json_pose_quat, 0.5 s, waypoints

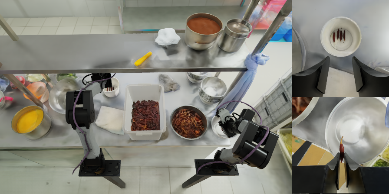R 204 -406 110, 44 11 -89, 51 -85 15, 9. L 512 322 190, 76 4 -65, 6 -100 1, 50. Camera -171 48 1087, 54 1 -84, 0 -100 -2
{"right": {"position": [0.204, -0.406, 0.110], "rotation": [0.011, 0.931, 0.278, 0.235], "gripper": 0.009}, "left": {"position": [0.512, 0.322, 0.190], "rotation": [0.008, -0.909, -0.028, -0.417], "gripper": 0.050}}

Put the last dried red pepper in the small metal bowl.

{"right": {"position": [0.224, -0.428, 0.121], "rotation": [0.022, 0.896, 0.346, 0.279], "gripper": 0.008}}
